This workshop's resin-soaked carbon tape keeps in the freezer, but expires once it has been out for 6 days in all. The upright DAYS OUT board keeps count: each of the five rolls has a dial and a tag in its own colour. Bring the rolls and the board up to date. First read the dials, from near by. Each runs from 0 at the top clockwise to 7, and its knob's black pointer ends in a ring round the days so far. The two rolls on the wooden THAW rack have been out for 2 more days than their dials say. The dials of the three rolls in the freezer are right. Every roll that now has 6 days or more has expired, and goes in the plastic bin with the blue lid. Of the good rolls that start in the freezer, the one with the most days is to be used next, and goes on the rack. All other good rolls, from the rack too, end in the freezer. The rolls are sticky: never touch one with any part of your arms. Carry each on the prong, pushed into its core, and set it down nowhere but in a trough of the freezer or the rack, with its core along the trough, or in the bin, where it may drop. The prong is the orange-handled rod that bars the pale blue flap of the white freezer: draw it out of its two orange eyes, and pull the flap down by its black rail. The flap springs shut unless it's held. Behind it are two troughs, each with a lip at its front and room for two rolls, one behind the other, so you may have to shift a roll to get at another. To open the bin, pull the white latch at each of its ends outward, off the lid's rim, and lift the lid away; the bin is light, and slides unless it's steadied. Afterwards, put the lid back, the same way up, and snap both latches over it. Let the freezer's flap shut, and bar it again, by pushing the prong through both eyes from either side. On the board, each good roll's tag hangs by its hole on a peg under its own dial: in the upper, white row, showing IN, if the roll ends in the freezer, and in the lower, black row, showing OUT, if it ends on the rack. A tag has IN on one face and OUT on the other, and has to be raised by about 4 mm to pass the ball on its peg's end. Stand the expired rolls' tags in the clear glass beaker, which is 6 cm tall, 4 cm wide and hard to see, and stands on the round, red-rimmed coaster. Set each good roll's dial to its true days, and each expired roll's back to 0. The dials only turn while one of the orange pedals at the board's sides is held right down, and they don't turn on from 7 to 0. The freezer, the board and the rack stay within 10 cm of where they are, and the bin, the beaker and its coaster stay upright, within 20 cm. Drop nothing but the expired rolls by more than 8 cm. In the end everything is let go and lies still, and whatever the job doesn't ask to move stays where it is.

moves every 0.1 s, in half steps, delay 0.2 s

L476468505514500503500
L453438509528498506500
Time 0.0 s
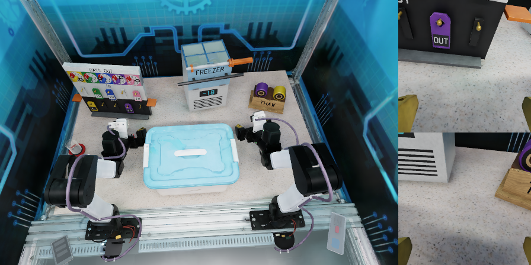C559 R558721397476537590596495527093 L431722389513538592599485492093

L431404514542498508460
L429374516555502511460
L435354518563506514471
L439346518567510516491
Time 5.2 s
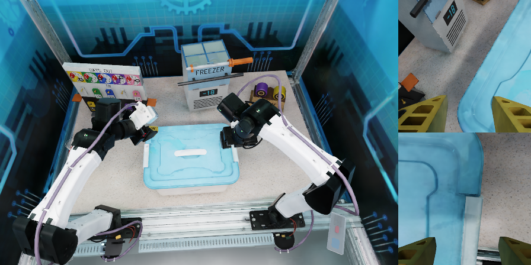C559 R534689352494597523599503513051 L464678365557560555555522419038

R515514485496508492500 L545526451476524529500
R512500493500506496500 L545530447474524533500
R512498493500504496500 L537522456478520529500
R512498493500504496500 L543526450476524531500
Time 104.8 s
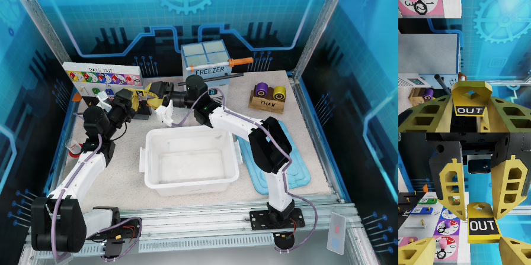C559 R455668390401501514498400500051 L448663390544497590498400497029

R486476497504494502500 L539518480494522504500
R490478495504496502500 L541520478494524504500
R492480494 L545522479494524504500
R494482492 L547522477494526504500
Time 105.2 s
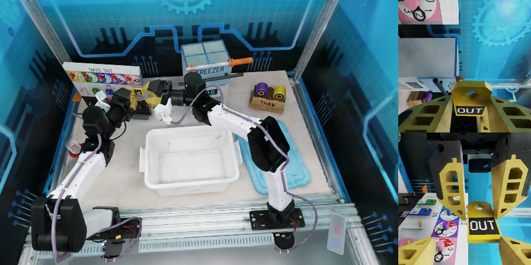C559 R454667391401503512497400499051 L446663391541495591497400496029

R494480492504498504500 L547522477494526506500
R494480492504498504500 L547522477494526506500
R494482492 L547522477494526506500
R494482492 L547522477494526506500
R494482492 L547522477494526506500
R494482492 L547522477494526506500
R494480492 L547522477494526506500
R494482492 L547522477494526506500
R494482492 L547522477494526506500
R494480492 L547522477494526506500
R494482492 L547522477492526506500
R494482492 L547522477494526506500
R494482492502498504473 L547522477494526506500
R494480492502498504473 L547524477492526506500
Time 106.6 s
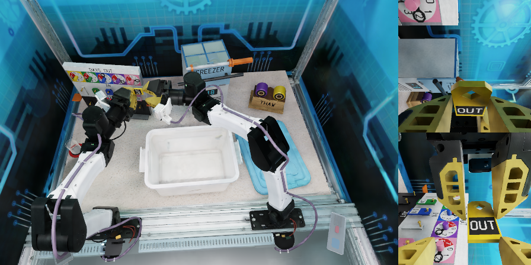C559 R454667391401503512497400499051 L446663391541495591497400496029

R494488492502498504485 L547520477494526504500
R494498492 L547514477496526504500
R494498492 L547514477498526504500
R496498492 L547514477498526504500
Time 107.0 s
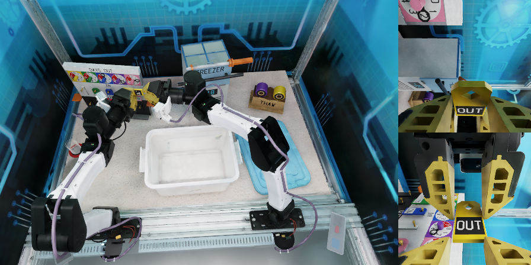C559 R454665391401501512499400497025 L446664391541497591497400498029

R494498492 L547514477496526504500
R494498492 L547514477498526504500
R494498492 L547514477496526504500
R494498492 L547514477496526504500
R494498492 L547514477496526504500
R496498492 L547514477498526504500
R494498492 L547514477498526504500
R494498492 L547514477498526504500
R494498492 L547514477498526504500
R494498492 L547514477496526504500
R494498492 L547514477496526504500
R494498492 L547514477498526504500
R494498492 L547514477498526504500
R505498490 L547514477496526504500
R513498489 L547514477496526504500
R511498489 L547514477496526504500
R519498489 L547514477498526504500
R523496487 L547514477498526504500
R527496488 L547512477498526504500
R529496488 L543512478498524504500
R531496490 L541512478498522504500
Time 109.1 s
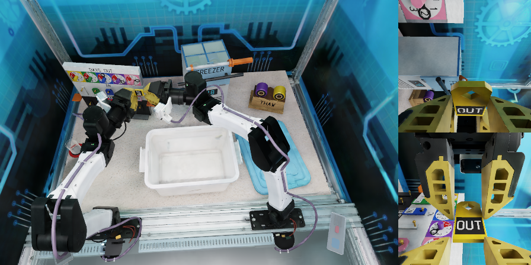C559 R454665391401501512499400497025 L447664390543498590497400499029

R533494490 L537512480498520504500
R529494492498498500527 L533512482498518504500
R524494493498498500527 L529510484498516504500
R522486495500500502515 L527512486498516504500
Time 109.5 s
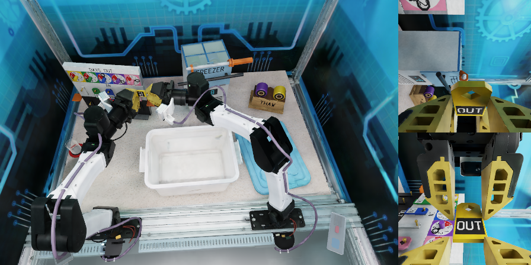C559 R457667390401501511498400498037 L449664390546497589497400498029

R520474497 L525516485496514504500
R520474497 L525516485496514504500
R520474497 L525516485496514504500
R520474497 L525516485496514504500
R520474497 L525516485496514504500
R520474497 L525516485496514504500
R520474497 L525516485496514504500
R520474497 L525516485496514504500
R520474497 L525516485496514504500
R518474497 L525516485496514504500
R520474497 L525516485496514504500
R520474497 L525516485496514504500
R520474497 L525518485496514504500
R520474497 L525516485496514504500
R520474497 L525518485496514504500
R520474497 L525516485496514504500
R520472497 L525516485496514504500
R522470499504498504500 L525516485496514504500
R522470499 L525516485496514504500
R522470499 L525518485496514504500
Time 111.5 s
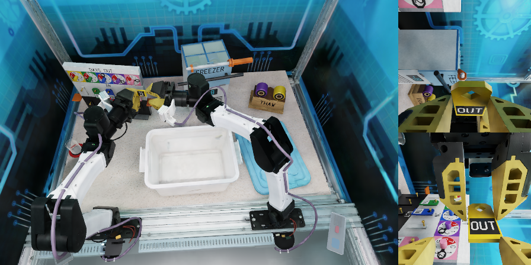C559 R457668390401503510497400499052 L449663389547497588497400498029

R512470501 L523516487496512504500
R502470502 L523516487496512504500
R496470502 L523516487496512504500
R492470504 L523516487496512504500
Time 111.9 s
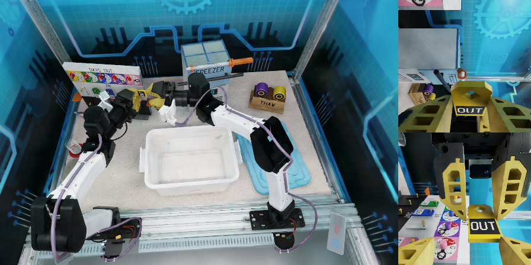C559 R457668390400503509497400499052 L450663389547497588497400498029

R488472503 L523518487494512504500
R484474503502502504500 L525522485494514504500
R480474503502504504500 L527522486494516504500
R480474501504504506500 L529522484494518504500
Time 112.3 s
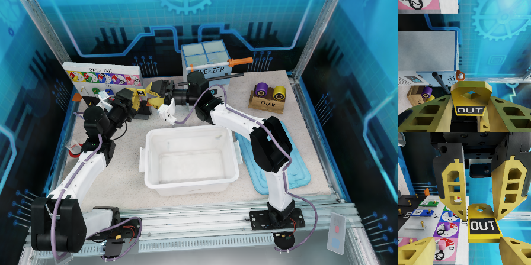C559 R456667390400503509496400499052 L449663390545496589497400496029

R482476499504504506500 L533524482492518506500
R486478499504504506500 L535526482492520506500
R488478499504504506500 L537526482492520506500
R488478497502504506500 L537526480492520506500
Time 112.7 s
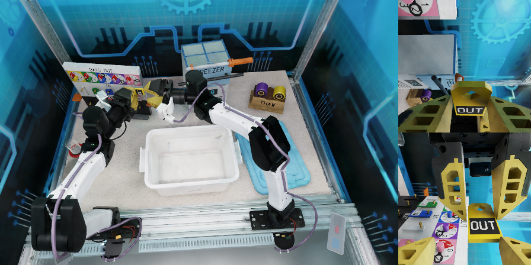C559 R455667391400503509496400499052 L448662390544495590497400496029

R488478497502504506500 L537526480492522506500
R488478497504504506500 L539526480492522506500
R488478497502504506500 L539526480492522506500
R488478497504504506500 L537526480492522506500
R488478497504504506500 L537526480492522506500
R488478497502504506500 L539526480492522506500
R488478497502504506500 L539526480492522506500
R488478497504504506500 L537526480492522506500
R488480497502504506500 L539526480492522506500
R486476499504502506500 L539526480492522506500
R484476499504502504500 L537526480492522506500
R482474499504500504500 L539526480492522506500
R482474499506498504500 L541526478492524506500
R482472499506498506500 L545526479492524506500
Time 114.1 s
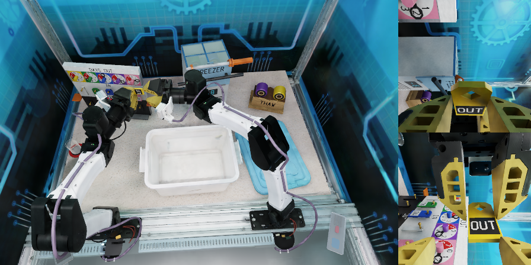C559 R454667391400504508496400498052 L447662390542495591497400496029

R482472497506496506500 L547526477492526506500
R484472495506498506500 L549526477492528506500
R488472493506498506500 L554528475492530506500
R490472493506500506500 L556528475492530506500
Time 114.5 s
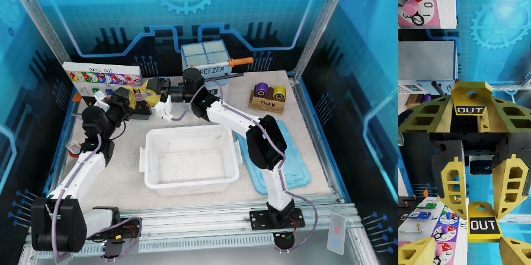C559 R453666392400504507496400498052 L445662391540494592497400495029

R490474491506500506500 L556528473490530505500
R490474491504500506500 L556528473490530505500
R490474491504500506500 L556530475490530505500
R490474491504500506500 L556530475490530505500
R490474491504500506500 L556530475490530505500
R490474491504500506500 L556530475490530505500
R490474491504500506500 L556528475490530505500
R490474491504500506500 L556530473490530505500
R490474491504500506500 L556530475490530505500
R490474491504500506500 L556530475490530505500
R490474491504500506500 L556530475490530505500
R490474493504500506500 L556530475490530505500
R490474491504500506472 L556530473490530505500
R490474491504500506472 L556530475490530505500
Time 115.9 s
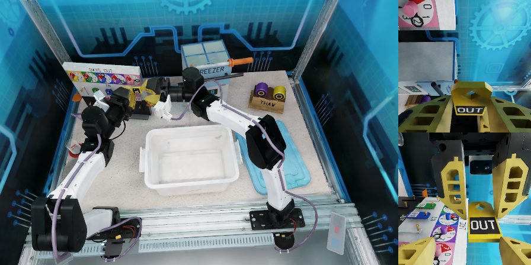C559 R453666392400504506496400497052 L445662391540494592497400495029

R490482491504500504485 L556526473492530506500
R492492492 L556522473494530506500
R492492492 L556520473494530506500
R490492491 L556520473494530506500
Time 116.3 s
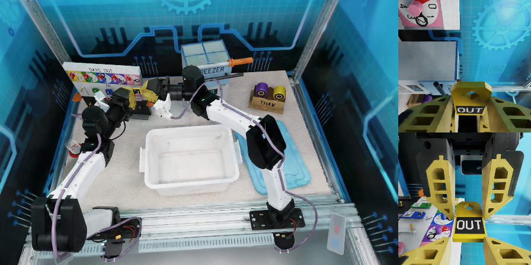C559 R453664392400503507497400496025 L445663391540496592497400497029

R492492492 L556520473494530506500
R492492492 L556520473494530506500
R490492491 L556520473494530506500
R492492492 L556520473494530506500
R492492492 L556520473494530506500
R492492492 L556520473494530506500
R492492492 L556520473494530506500
R492492492 L556520473494530506500
R492492492 L556520473494530506500
R492492492 L556520473494530506500
R490492491 L556520473494530506500
R492492492 L556520473494530506500
R492492492 L556520473494530506500
R505496486500504504540 L556520473494530506500
R517498483498508504540 L556520473494530506500
R527494478500512506531 L556528473492530506500
R538476474501516510511 L556530475492530506500
R542470472501516510505 L549524477494526506500
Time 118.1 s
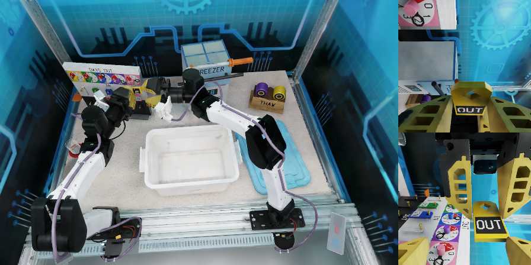C559 R454669392400505508495400498068 L446662391541496591497400497029

R538466474499514512500 L539524480494522506500
R531468478499510510500 L527524486494516504500
R523468481499508510500 L519524489494512504500
R523470483497508510500 L513524491494508504500
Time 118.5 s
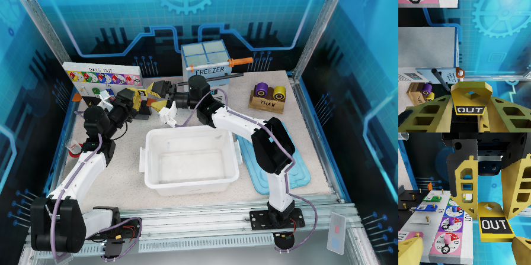C559 R459670389401504515496400498073 L451662389549496587497400497029

R527470484497508510500 L510524493494506504500
R529472484496508508500 L508524494494504504500
R531472484496508508500 L504524496494502504500
R529472484496508508500 L500522498494500504500
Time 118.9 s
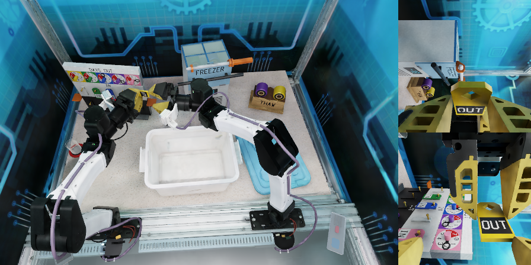C559 R460670388402503517497400498073 L453663388552496585497400497029

R525472487498506508500 L496520500496498504500
R523466489499506510500 L492516502496496502500
R521462491499504510500 L492510504498494502500
R521458491501504510500 L492506504
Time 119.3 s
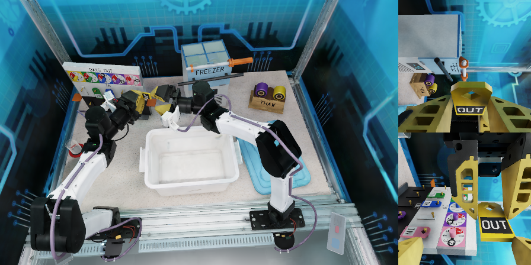C559 R462672387402505519495400500073 L454664387554498584498400499029

R521454491501504512500 L492502504
R521454491501504512500 L492504504
R518454493503502510500 L492502504
R512454495505500510500 L488502505498494500500
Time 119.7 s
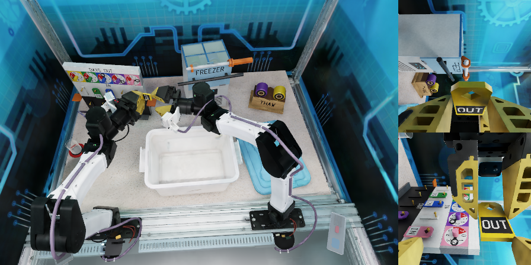C559 R462672387402505520495400502073 L455665387555498584499400499029

R508462494506498508500 L484504507498492500500
R506476496506498506500 L477504513496488498500
R504490498 L473502514498486498500
L475500515498486498500
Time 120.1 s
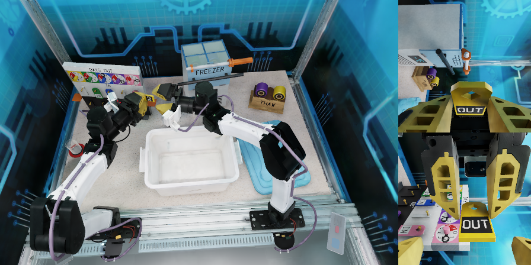C559 R464666386402500521500400500073 L457665385558499581500400499029

R502506500 L479498513500488498500
R500508500 L479498511500488498500
R500506498 L483498509500490498500
R500508498 L490498507500494498500
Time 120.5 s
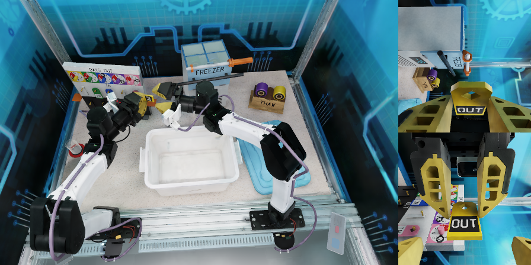C559 R464666386402499521501400499073 L456665386556499583500400499029

R500506498 L496498504
R498506498
R498506498
R498506498
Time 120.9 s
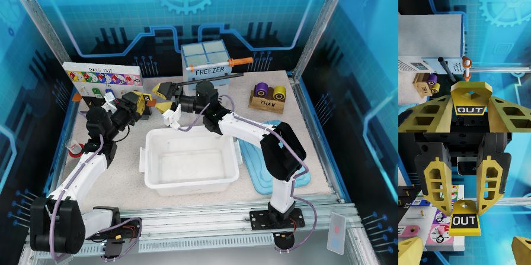C559 R464666386402499521501400499073 L454665387554499584499400500029

R500506500
R500506500
R492508502500498498500
R484508503498496498500
R480508507
R475508513500496498500
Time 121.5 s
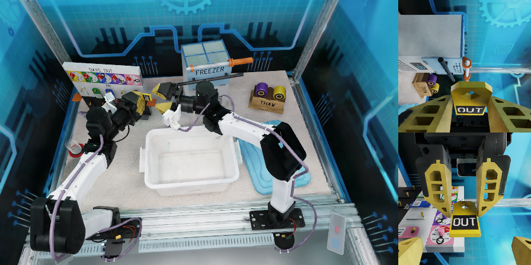C559 R463666386402499520501400499073 L454665387554499584499400500029

R475508517
R471518516498496496500
R469522516496496496500
R469524516496496494500
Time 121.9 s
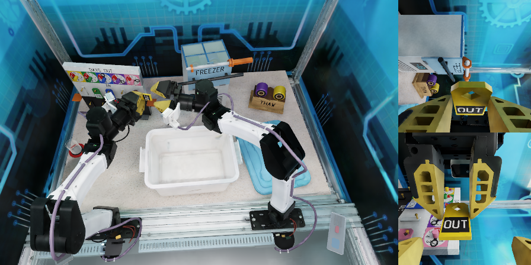C559 R462663386402497519503400497073 L454665387554499584499400500029

R473524512496496494500
R477524509496498494500
R482524507496498494500
R482524507496498496500
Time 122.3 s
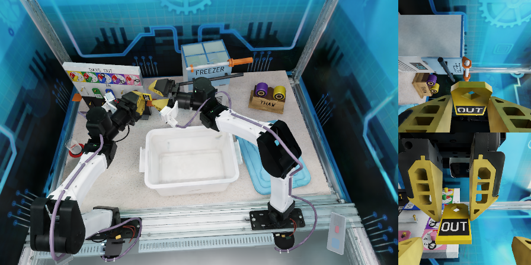C559 R461663387402497518503400497073 L454665387554499584499400500029

R481524509496498496500
R481524509496498496500
R484522507
R490514501
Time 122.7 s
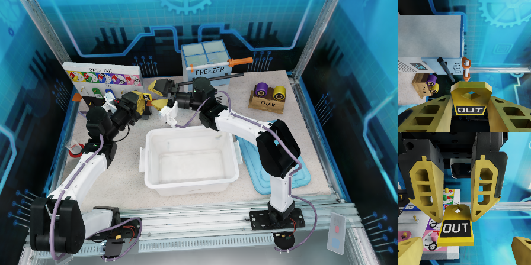C559 R460665388402498517502400498073 L454665387554499584499400499029

R496504500
hold
hold
hold
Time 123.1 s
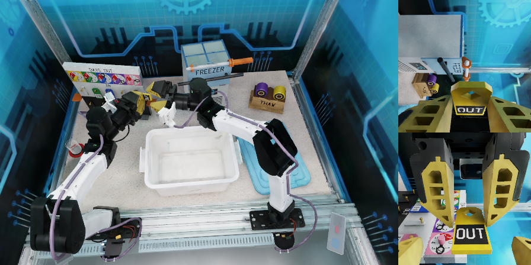C559 R458667388401500517500400499073 L454665387554499584499400499029

hold
hold
R500500502500500500460
R502500502500500500460
R502500502500500500470
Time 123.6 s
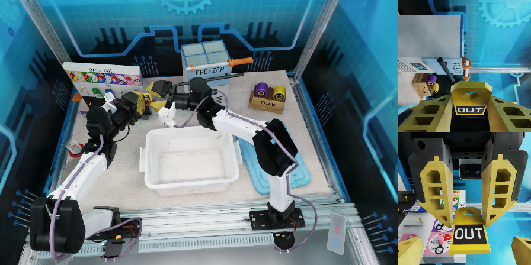C559 R458666388401499517500400499055 L454665387554499584499400499029

R502502500500500500489
R500502500500500500494
R502502500500500500495
R500502500500500500495
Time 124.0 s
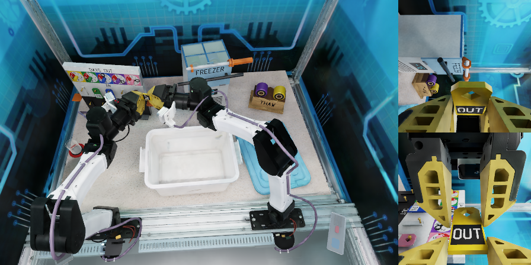C559 R458666388401499517501400499029 L454665387554499584499400500029

R502502500500500500505
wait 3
L500500500500500500531
L500500500500500500531
L500500500500500500519
hold
hold
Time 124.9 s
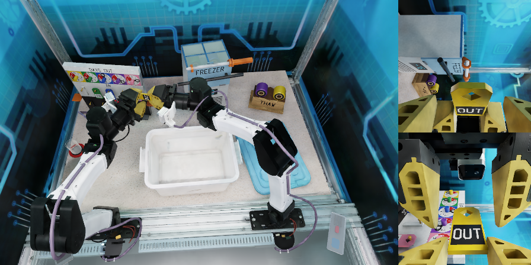C559 R458666388401499516501400499029 L454665387554499584499400500059

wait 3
R500502500455500507500
R500502500411500515500
R500502500373498521500
R500500502352498525500
R500500502342498527500
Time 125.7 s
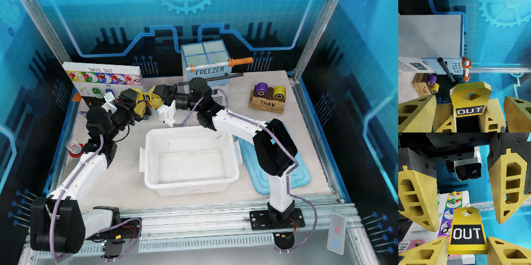C559 R458666388401499516505404527029 L454665387554499584499400500059

R500500502338498527500
R500500502336498529500
R500500502334498528500
R500500502332498528500
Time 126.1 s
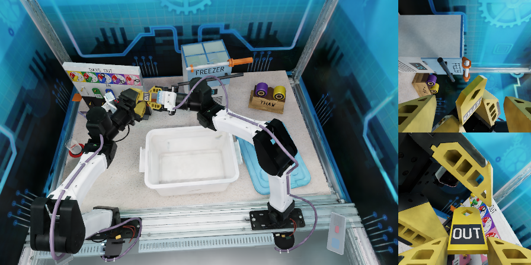C559 R458667388401499517515448584029 L454665387554499584499400500059

R500500502332498528500
R500500502334498528500
R500500502334498528500
R500500502334498528500
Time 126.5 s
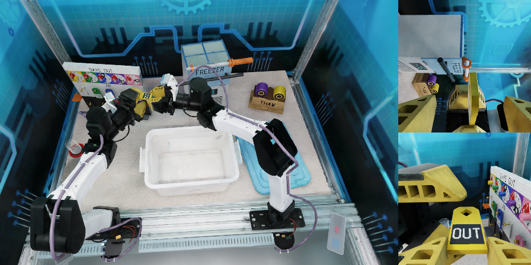C559 R458667387401500517516524596029 L454665387554499584499400500059

R500500502334498528500
R500500502334498528500
R500500504334498528500
R500500504379498521500
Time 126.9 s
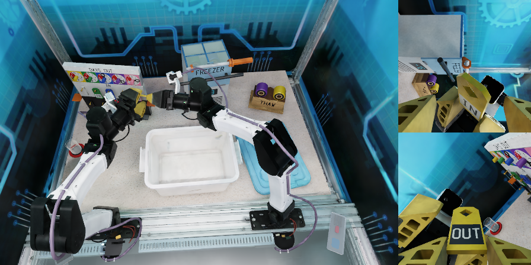C559 R458667387401500517509586551029 L454665387554499584499400500059

R500500504423500512500
R500500502460500506500
R500500502478500503500
R500500502488500501500
